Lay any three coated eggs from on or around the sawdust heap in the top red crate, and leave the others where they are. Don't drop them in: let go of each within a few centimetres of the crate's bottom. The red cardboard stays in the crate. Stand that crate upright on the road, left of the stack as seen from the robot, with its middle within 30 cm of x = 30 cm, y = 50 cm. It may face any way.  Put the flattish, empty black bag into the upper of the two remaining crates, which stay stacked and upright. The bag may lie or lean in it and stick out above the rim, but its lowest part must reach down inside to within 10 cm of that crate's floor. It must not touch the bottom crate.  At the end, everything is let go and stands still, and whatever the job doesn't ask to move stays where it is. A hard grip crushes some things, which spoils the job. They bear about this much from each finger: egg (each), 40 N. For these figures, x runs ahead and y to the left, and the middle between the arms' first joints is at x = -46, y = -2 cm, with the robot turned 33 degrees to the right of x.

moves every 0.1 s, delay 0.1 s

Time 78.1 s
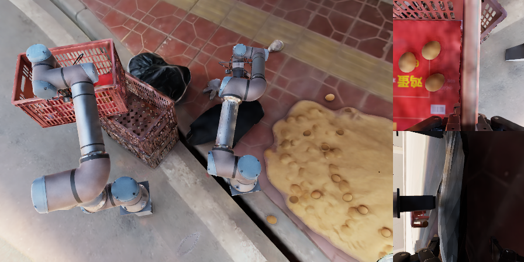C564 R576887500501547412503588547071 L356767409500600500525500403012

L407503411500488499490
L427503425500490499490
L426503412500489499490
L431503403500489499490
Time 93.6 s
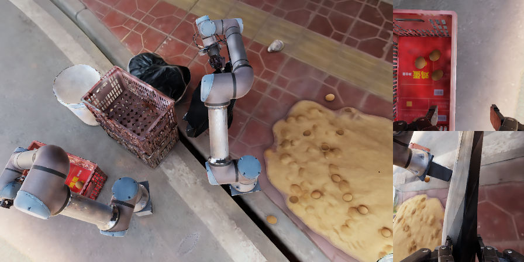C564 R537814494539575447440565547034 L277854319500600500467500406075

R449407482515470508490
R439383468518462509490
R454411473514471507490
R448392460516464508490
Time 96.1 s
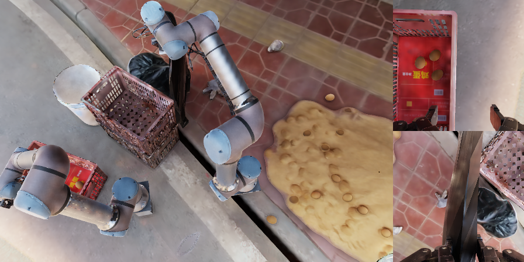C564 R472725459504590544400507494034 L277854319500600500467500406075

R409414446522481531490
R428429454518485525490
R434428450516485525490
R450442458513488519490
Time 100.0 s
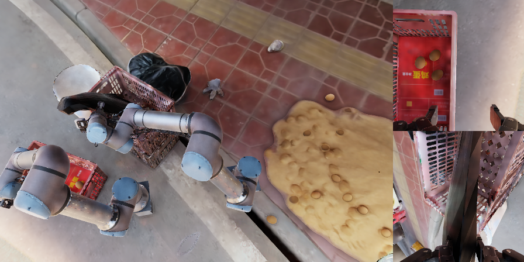C564 R383791416470562572467564431033 L277854319500600500467500406075

hold
hold
hold
hold
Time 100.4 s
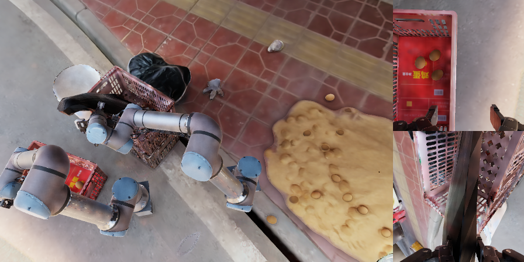C564 R383791416470562572467564431033 L277854319500600500467500406075

hold
R493511510501502498490
R477539529502507494490
R464569547504512489490
R463578551504513488490
R471564541503510490490
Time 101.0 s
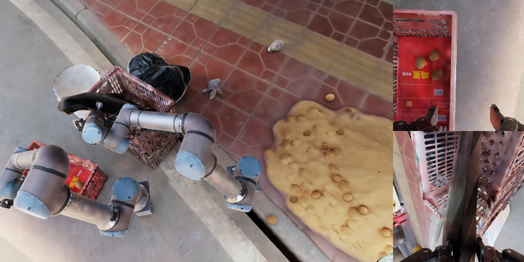C564 R377801423478562575467568434033 L277854319500600500467500406075

R482544527502507493490
R491525515501504496490
R496512507
R499506504
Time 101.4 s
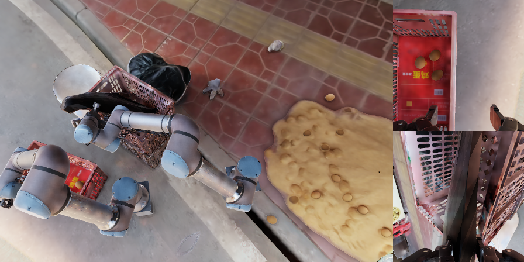C564 R372811429486562577467571437033 L277854319500600500467500406075

R500503502
hold
hold
hold
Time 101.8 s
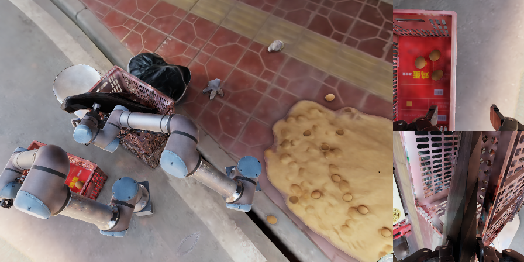C564 R372812430486562578467571438033 L277854319500600500467500406075

hold
R500499499500499500540
R500498499500499500540
R500498499500499500540
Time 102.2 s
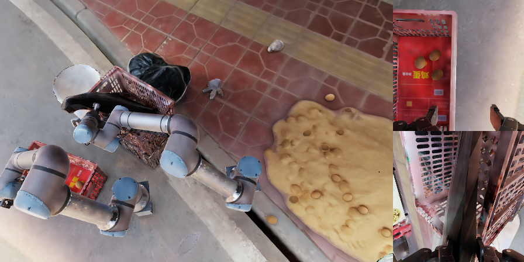C564 R372813430486562578467571438033 L277854319500600500467500406075

R500497499500500501540
R500497500500500501540
R500498500500500501535
R500499500500500500521
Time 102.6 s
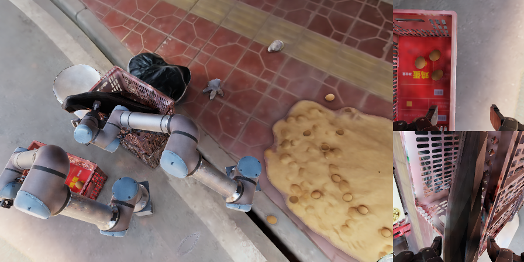C564 R372812429486562577467571438073 L277854319500600500467500406075

R500500500500500500514
R500501500500500500511
hold
hold
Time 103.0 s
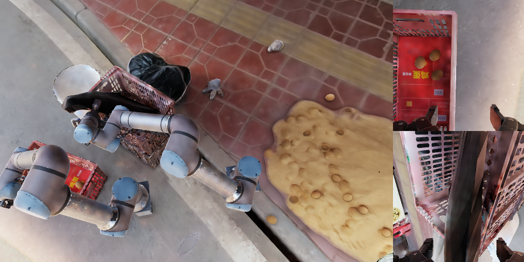C564 R372812429486562577467571437087 L277854319500600500467500406075

hold
R509495486
R532484454
R557474425
R565472417
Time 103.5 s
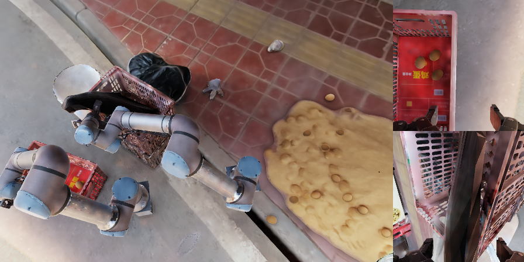C564 R376810424486562577467571437087 L277854319500600500467500406075

R555479434
R538487456
R522493476
R511497488
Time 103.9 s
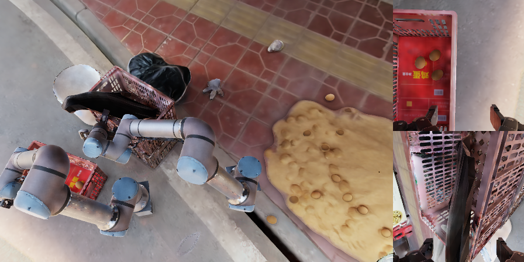C564 R389805409486562577467571438087 L277854319500600500467500406075

R505498494
R502499497
hold
R498500501
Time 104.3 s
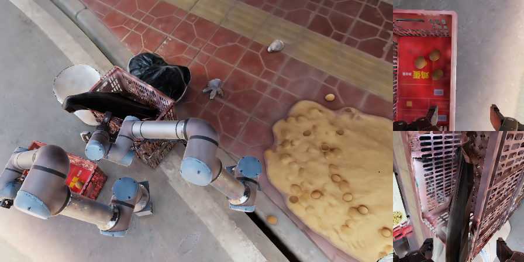C564 R391804407486562577467571438087 L277854319500600500467500406075

R498501502
R498501502
R498501502
R498502502
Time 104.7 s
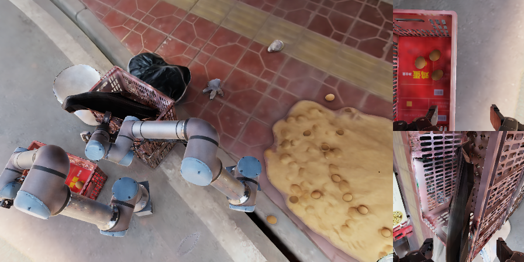C564 R391804407485562577467571438087 L277854319500600500467500406075

R499502502
hold
hold
hold
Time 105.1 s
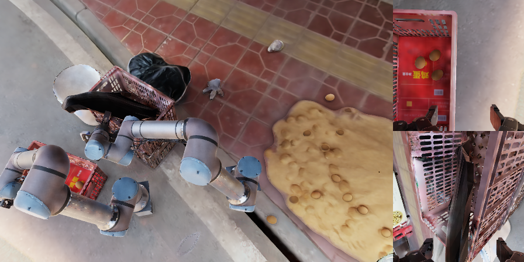C564 R390805408486562577467571438087 L277854319500600500467500406075

hold
hold
hold
hold
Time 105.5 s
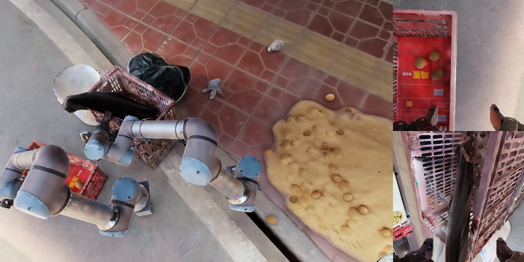C564 R390805408485562577467571438087 L277854319500600500467500406075

hold
hold
hold
hold
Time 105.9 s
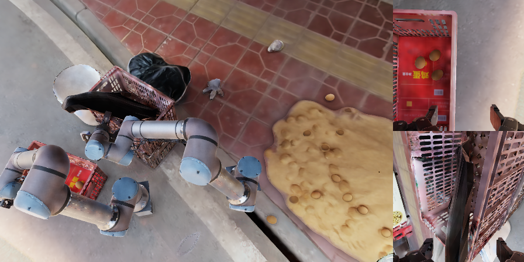C564 R390805408486562577467571437087 L277854319500600500467500406075

hold
hold
hold
hold
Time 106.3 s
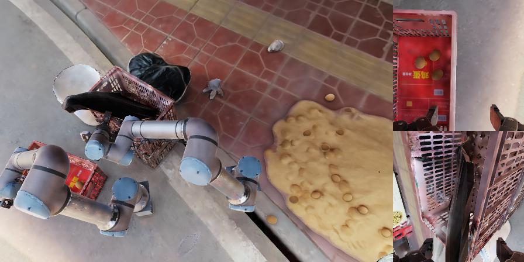C564 R390805408486562577467571438087 L277854319500600500467500406075

done
